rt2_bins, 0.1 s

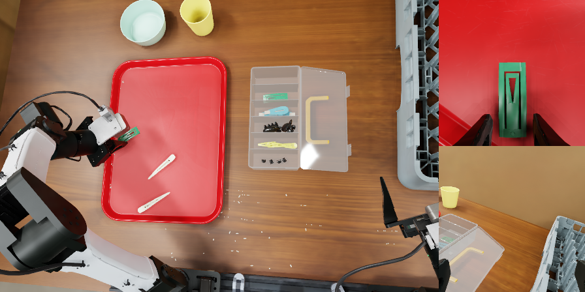R 237 -194 206, 94 34 -2, 34 -92 22, 94. L 329 426 23, 29 -35 -89, -82 -57 -4, 32. Camera 149 3 869, 19 19 -96, 5 -98 -18

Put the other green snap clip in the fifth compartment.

0 128 128 128 128 128 128 0 128 128 128 128 128 128 184
